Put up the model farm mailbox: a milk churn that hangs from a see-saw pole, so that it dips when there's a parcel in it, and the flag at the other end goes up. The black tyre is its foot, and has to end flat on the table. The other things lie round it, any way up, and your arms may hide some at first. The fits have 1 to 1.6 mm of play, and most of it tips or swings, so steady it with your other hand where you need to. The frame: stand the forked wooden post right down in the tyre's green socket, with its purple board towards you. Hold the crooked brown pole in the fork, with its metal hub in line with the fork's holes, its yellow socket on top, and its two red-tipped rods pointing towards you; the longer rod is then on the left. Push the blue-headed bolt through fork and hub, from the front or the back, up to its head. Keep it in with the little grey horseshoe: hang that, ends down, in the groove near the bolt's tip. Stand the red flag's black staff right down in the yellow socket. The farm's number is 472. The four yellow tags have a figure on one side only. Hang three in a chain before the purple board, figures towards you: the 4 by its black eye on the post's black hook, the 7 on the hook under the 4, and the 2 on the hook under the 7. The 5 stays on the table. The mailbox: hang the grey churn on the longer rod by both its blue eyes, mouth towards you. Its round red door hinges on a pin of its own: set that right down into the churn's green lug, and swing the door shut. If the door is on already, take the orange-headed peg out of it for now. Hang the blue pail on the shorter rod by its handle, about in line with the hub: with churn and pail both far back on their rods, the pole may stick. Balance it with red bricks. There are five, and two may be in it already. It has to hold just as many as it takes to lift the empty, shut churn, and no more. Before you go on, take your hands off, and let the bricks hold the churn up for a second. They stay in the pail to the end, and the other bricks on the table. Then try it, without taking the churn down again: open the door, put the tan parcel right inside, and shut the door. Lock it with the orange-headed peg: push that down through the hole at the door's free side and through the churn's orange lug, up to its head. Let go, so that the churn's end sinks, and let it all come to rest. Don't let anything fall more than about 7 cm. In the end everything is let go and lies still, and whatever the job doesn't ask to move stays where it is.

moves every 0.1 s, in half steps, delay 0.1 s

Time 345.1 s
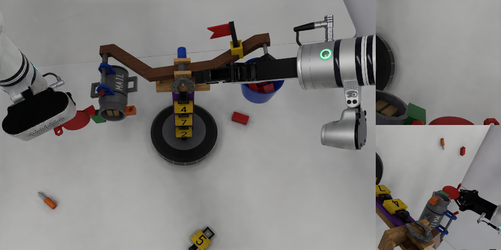C562 R506612327416548523447430453026e600591265 L439660333505599512417511445000e412577275

L506494456498434490500
L512494455499432488500
L514494457499432488500
L524494461497430486500
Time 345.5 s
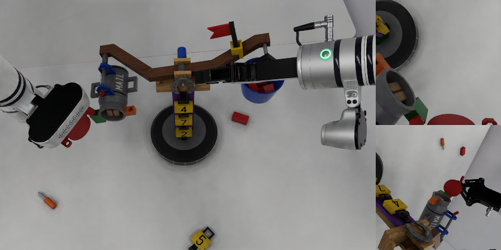C562 R506612327416548523447430453026e600591265 L442658324508599514457516411000e406581270

L532492466497428486500
L539494472495428486500
L547494476495428484500
L553494487495422482500
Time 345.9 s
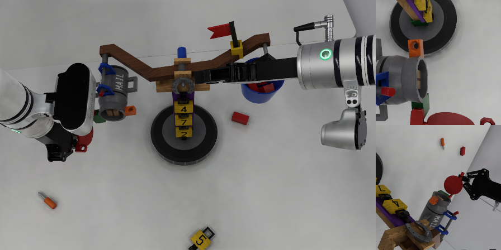C562 R506612327416548523447430453026e600591265 L449656319510598516514515402000e406585268

L556494493493420482500
L556494505493420482500
L557494513493422480500
L547498518493426482500
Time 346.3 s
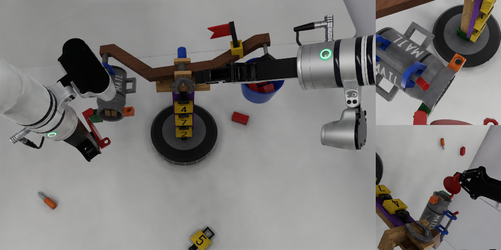C562 R506612327416548523447430453026e600591265 L458655320513597519565506424000e411589269

L539500520491432484500
L533500522491440484500
L529500521493444486500
L521502519494454490500
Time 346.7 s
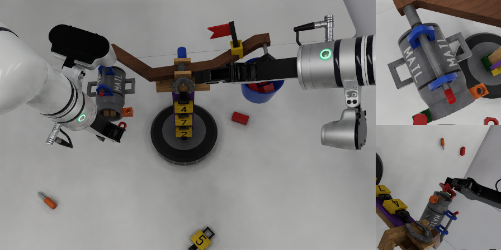C562 R506612327416548523447430453026e600591265 L465655324515597520593492465000e419592271

L517500517494466490500
L511500517496468490500
L509500516496468492500
L509502514496472494500
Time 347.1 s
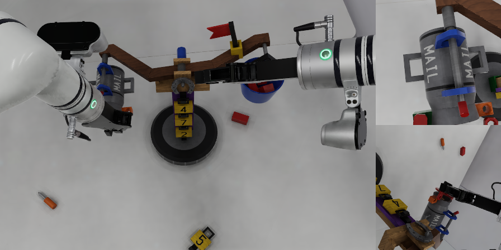C562 R506612327416548523447430453026e600591265 L468655329517596521599484495000e424592272

L509500514496474494500
L506500506498486496500
hold
hold
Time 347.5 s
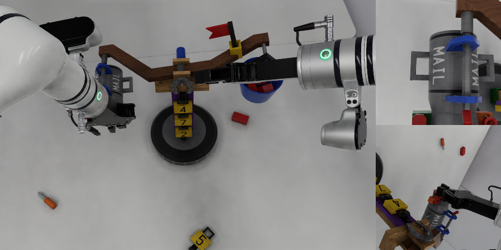C562 R506612327416548523447430453026e600591265 L469655330517596522598481507000e426592273

hold
hold
L499490484
L498478468
L492460468
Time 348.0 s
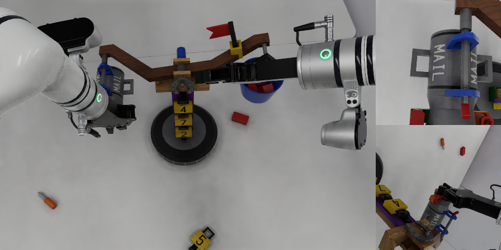C562 R506612327416548523447430453026e600591265 L470653327517596522598481507000e425592272

L485446477
L465466474492484500528
L450490463486468501528
L432536451478448503522
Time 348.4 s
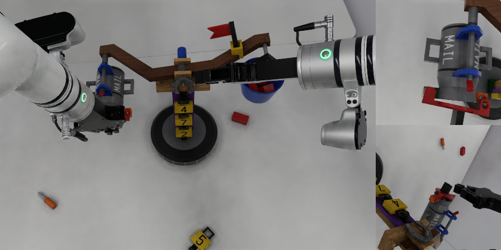C562 R506612327416548523447430453026e600591265 L465646322516597520597481516015e422592272

L427568446474436505505
L417580438472430509500
L415574436473426511500
L415572438480444509500e466532458
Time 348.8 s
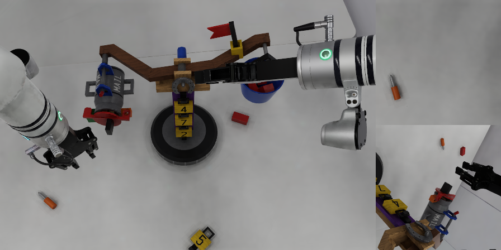C562 R506612327416548523447430453026e600591265 L448660310504600506574493567028e418599265

L415574438486462507500e455532448
L426578450494480504500
L444582461498494502500
L467568474
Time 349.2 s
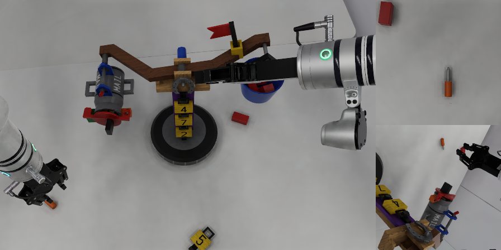C562 R506612327416548523447430453026e600591265 L434675300500600501563500578028e413605256

L483552483
L494528494
L498510496
hold
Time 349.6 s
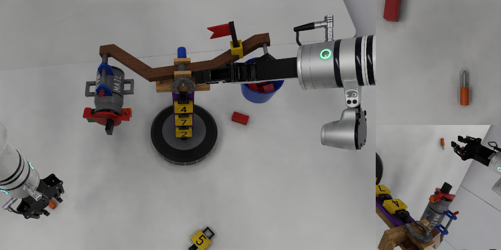C562 R506612327416548523447430453026e600591265 L432682298500600500562500578028e411608251

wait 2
L488530509
L477558519
L475570515
L483568511
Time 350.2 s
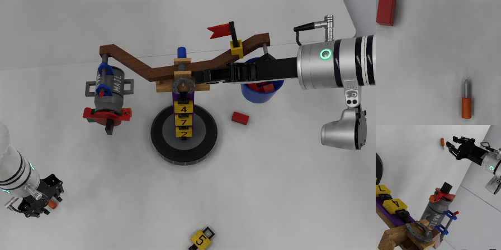C562 R506612327416548523447430453026e600591265 L429689301500600500562500578028e412609251

L494554506
L500542502
L502522500
L502506500
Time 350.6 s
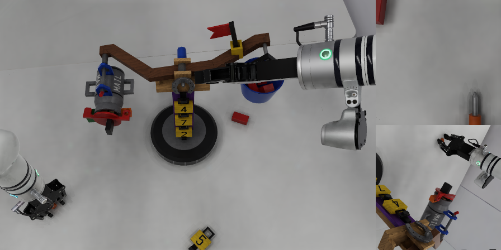C562 R506612327416548523447430453026e600591265 L427700301500600500562500578028e414610251

L500500502502500500478
L500500500502500500478
L500500500500500500487
L500500500500500500495
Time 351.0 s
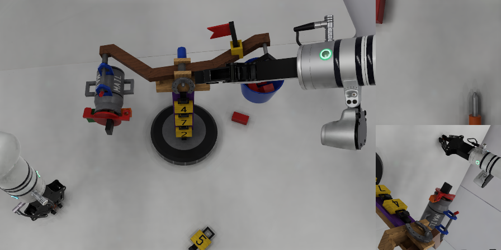C562 R506612327416548523447430453026e600591265 L427700302500600501562500578011e414610251

L500500500500500500495
L500500500500500500495
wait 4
L500478500
L500456500
L506428508505484484490
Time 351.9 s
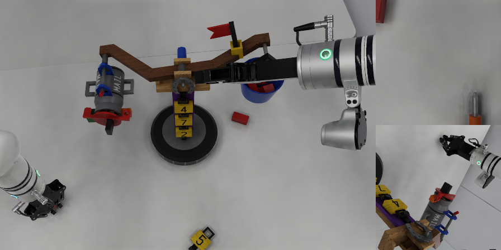C562 R506612327416548523447430453026e600591265 L428697301500600500562500578012e413610250

L513412513508470468490
L523402517516450457490
L539396522521434449490
L551398523525430447490
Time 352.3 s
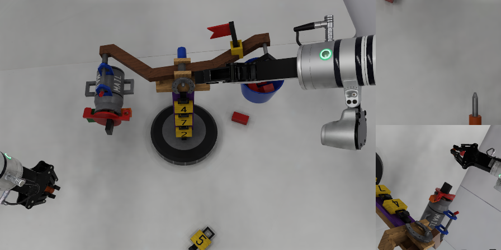C562 R506612327416548523447430453026e600591265 L434675307527595517527475593012e409612242

L561404523529430447490
L575404524533438446490
L579402528533444444490
L582400534531454435490
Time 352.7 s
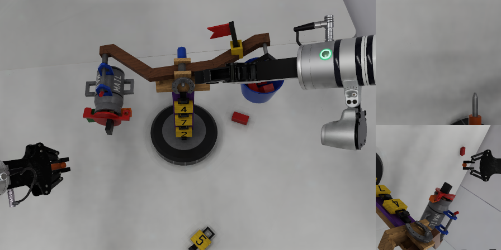C562 R506612327416548523447430453026e600591265 L447654313544572553470456585012e418620226

L582398540529462429490e590522430
L576406550524468421490e553508441
L569412557520472415490
L551442563514470417490
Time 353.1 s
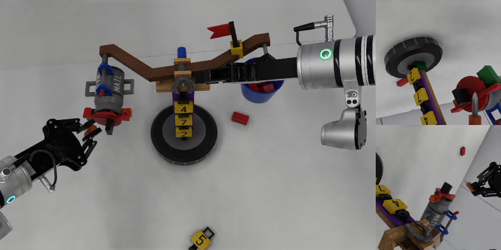C562 R506612327416548523447430453026e600591265 L463636322557537573435466568012e430623214

L543462566512468420490e501496470
L520498549507472442490e495496482
L500522532502476462490
L493524518499484476490
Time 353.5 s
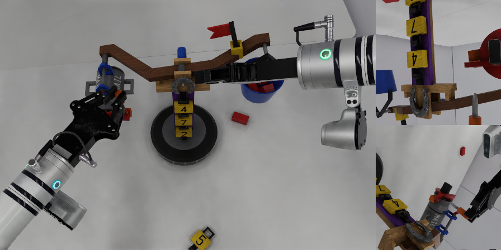C562 R506612327416548523447430453026e600591265 L472629333552502585415495552012e432623209

L502516508499492484490
L500508504498496494490
L500504502
hold
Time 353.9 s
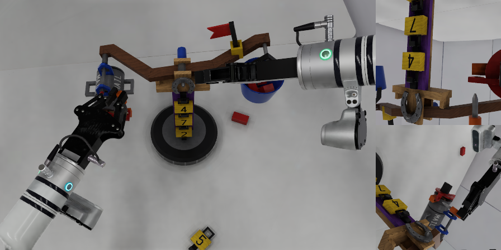C562 R506612327416548523447430453026e600591265 L472632334547499588412504547012e433623209

hold
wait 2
L500506498500498500490
L500512498500496502490
L502516498
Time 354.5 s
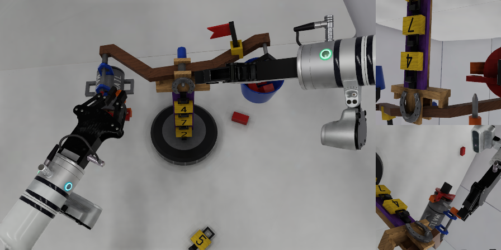C562 R506612327416548523447430453026e600591265 L471633334546498589411503546012e433623209

L500516500498496502490
L500520500
L500522498e490500504
L500516508e481500513
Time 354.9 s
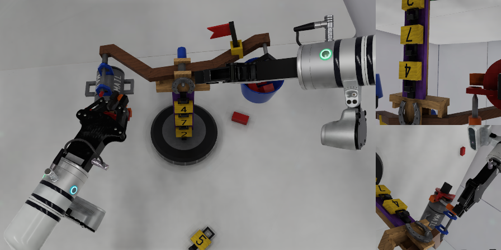C562 R506612327416548523447430453026e600591265 L471637334544500590410501544012e433623209

L499506516
L499500512
L502500504
hold
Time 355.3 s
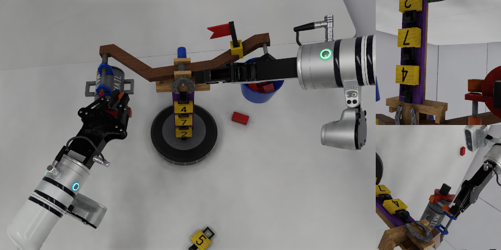C562 R506612327416548523447430453026e600591265 L472637336544500590410502544012e431623211

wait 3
L500502500
L500504500500498498490
L500512500
L502518498e490500506
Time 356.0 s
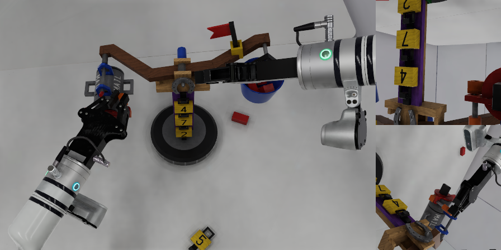C562 R506612327416548523447430453026e600591265 L471638336544499590410502544012e431623211

L502522498e484500507
L500522500
L500514500
hold
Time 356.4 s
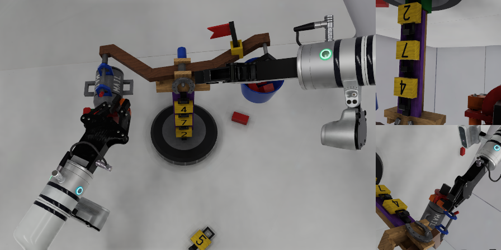C562 R506612327416548523447430453026e600591265 L471642336543500590410503543012e431623212

hold
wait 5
L500500500500500500514
L500500500500500500509
L500500500500500500506
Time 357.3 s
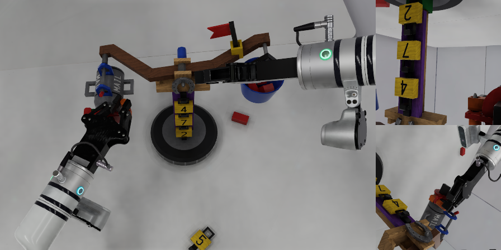C562 R506612327416548523447430453026e600591265 L472642336543499590410503543017e431623212

hold
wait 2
L491500484
L482500465
L472502453
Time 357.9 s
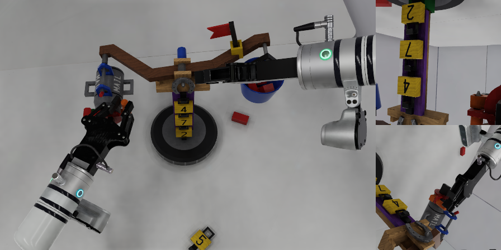C562 R506612327416548523447430453026e600591265 L471642333544499590410503544020e429622209

L468504448e466486456
L471506439494502510500e441474443
L465512428485502517500
L469508438487502519500
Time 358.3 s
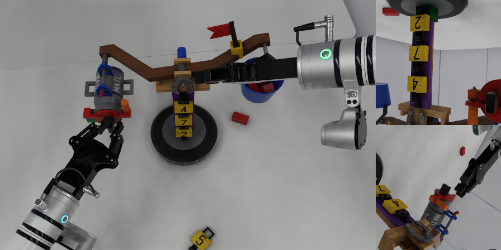C562 R506612327416548523447430453026e600591265 L467642321545505589411500545020e422619199

L476504451489502515500
L487500475496500508500
L492502492
L496502500
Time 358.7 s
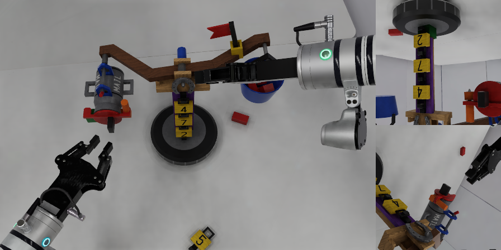C562 R506612327416548523447430453026e600591265 L464642315546511588411496546020e416614193

hold
hold
hold
hold
